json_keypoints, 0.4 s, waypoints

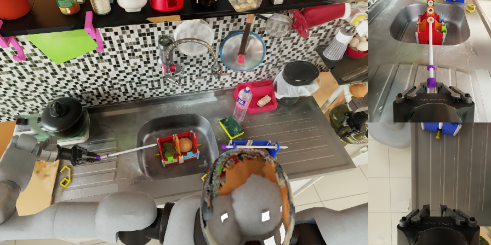R 441 -491 303, 0 0 -100, 96 29 0, 20. L 294 530 134, 27 -67 -69, -93 -38 0, 20. Camera -108 80 1127, 54 7 -84, 12 -99 0
{"right": {"points": [441.0, -491.0, 422.6, 422.3, -497.1, 302.5, 460.4, -485.7, 302.6]}, "left": {"points": [261.5, 610.8, 217.2, 275.4, 522.8, 134.4, 312.1, 537.8, 134.2]}}

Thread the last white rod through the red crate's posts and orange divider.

{"right": {"points": [441.0, -491.1, 422.4, 421.8, -497.2, 302.4, 460.7, -485.5, 302.5]}, "left": {"points": [272.1, 583.8, 217.7, 291.4, 498.0, 134.9, 316.6, 508.1, 134.8]}}
